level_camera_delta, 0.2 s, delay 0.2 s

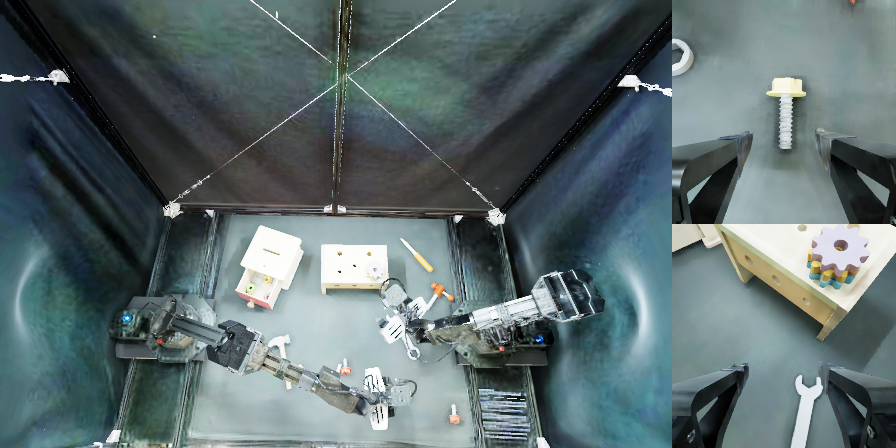R 174 1116 257, -40 80 44, 77 3 64, 64. L 190 1197 33, 63 78 6, 10 0 -99, 41. Camera 1242, 2 90 44, 100 -2 0

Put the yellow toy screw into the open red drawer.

R500500500500500500500 L508519499500500501501
